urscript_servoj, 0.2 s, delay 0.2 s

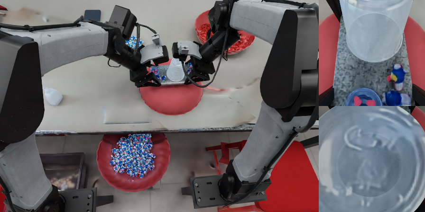R joints -1 114 85 -62 -29 -92, 365 -163 84, -2 49 -87, 100 1 -2, 72. L joints -27 118 84 -33 39 54, 364 -62 86, -1 -69 -72, -100 -1 2, 72. Camera 12 -16 578, 43 -8 -90, -10 -99 4
servoj([-0.0170, 1.9916, 1.4785, -1.0907, -0.5116, -1.6038]) # right
rq_move(68) # right
servoj([-0.4694, 2.0609, 1.4649, -0.5707, 0.6734, 0.9420]) # left
rq_move(67) # left

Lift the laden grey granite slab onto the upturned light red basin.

servoj([-0.0184, 1.9928, 1.4729, -1.0821, -0.5150, -1.6154]) # right
rq_move(112) # right
servoj([-0.4722, 2.0635, 1.4602, -0.5484, 0.6631, 0.9308]) # left
rq_move(113) # left
